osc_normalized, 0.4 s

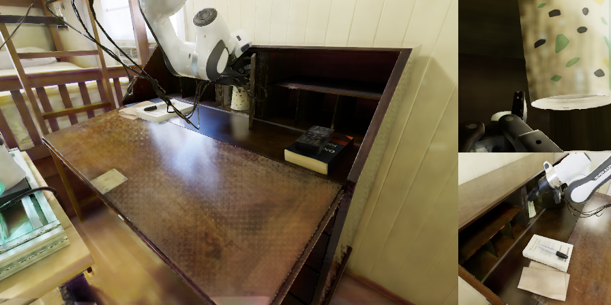R 787 -79 123, 76 25 -60, -30 95 0, 64. Camera 65 -675 283, 65 60 -47, 67 -74 -1

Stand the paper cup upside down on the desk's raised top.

[0.000, 0.000, -0.017, 0.000, 0.000, 0.000, -0.55]
